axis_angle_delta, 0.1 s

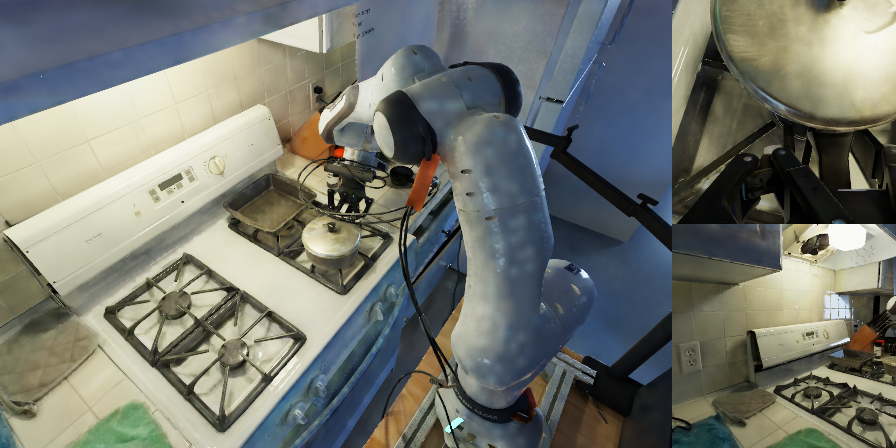R 501 -216 52, -15 50 -86, 96 28 0, 49. Camera 31 409 780, 46 -57 -68, -78 -63 0

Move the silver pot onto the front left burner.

position: -0.1 0.0 0.1; rotation: -0.43 0.90 -0.07 0.1
